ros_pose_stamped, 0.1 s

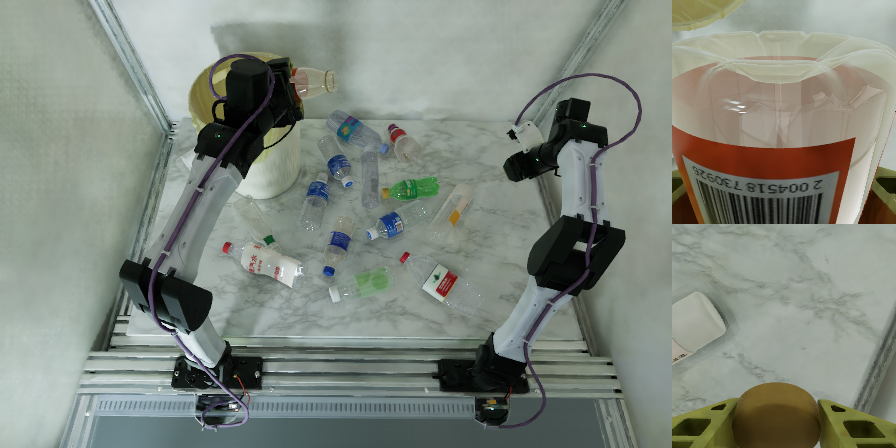R 464 -415 178, 40 4 -91, 40 -90 13, 38. L 488 131 410, 90 -32 -29, 37 23 90, 55. Camera -119 47 953, 48 -1 -88, 1 -100 1
right_pose: {position: {x: 0.4643, y: -0.4145, z: 0.1782}, orientation: {x: 0.954, y: 0.217, z: 0.206, w: 0.024}}
right_gripper: {position: 0.0377}
left_pose: {position: {x: 0.4879, y: 0.1308, z: 0.4100}, orientation: {x: 0.567, y: 0.571, z: 0.254, w: 0.537}}
left_gripper: {position: 0.0551}

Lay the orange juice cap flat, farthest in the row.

right_pose: {position: {x: 0.4404, y: -0.4549, z: 0.1014}, orientation: {x: 0.995, y: 0.086, z: 0.048, w: 0.003}}
right_gripper: {position: 0.0000}
left_pose: {position: {x: 0.5226, y: 0.1978, z: 0.4046}, orientation: {x: 0.532, y: 0.634, z: 0.262, w: 0.498}}
left_gripper: {position: 0.0150}
